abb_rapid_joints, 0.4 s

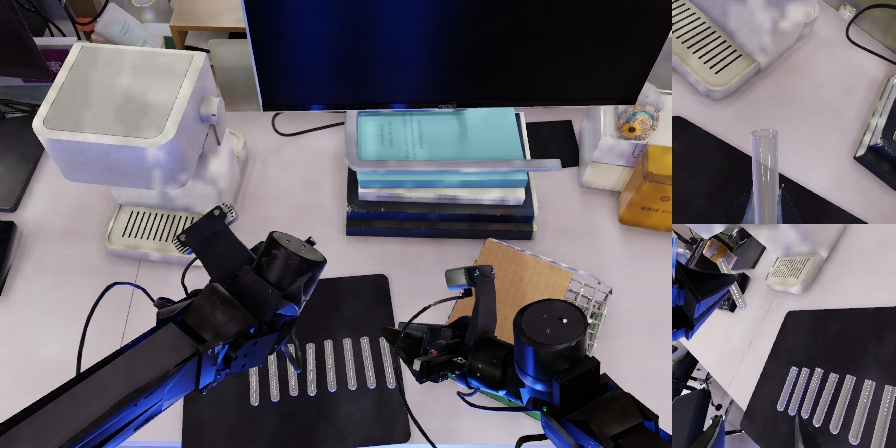R joints 28 76 38 17 -29 37, 303 -40 179, 48 81 -34, 45 -55 -70, 32. L joints -38 93 72 -29 -41 -63, 394 139 175, 75 22 -63, 50 -81 32, 10. Camera 3 -1 866, 54 4 -84, 2 -100 -4
T_ROB_R: MoveAbsJ [28.1,75.6,38.0,16.9,-29.1,36.9], vmax, fine, tool0;
T_ROB_R: g_MoveTo 32.1;
T_ROB_L: MoveAbsJ [-37.6,92.5,71.8,-29.4,-41.1,-62.7], vmax, fine, tool0;
T_ROB_L: g_MoveTo 10.1;

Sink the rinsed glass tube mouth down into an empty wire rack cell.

T_ROB_R: MoveAbsJ [37.5,85.4,35.4,40.5,-13.8,54.4], vmax, fine, tool0;
T_ROB_R: g_MoveTo 32.7;
T_ROB_L: MoveAbsJ [-40.3,101.9,91.3,-56.3,-36.0,-80.9], vmax, fine, tool0;
T_ROB_L: g_MoveTo 4.1;
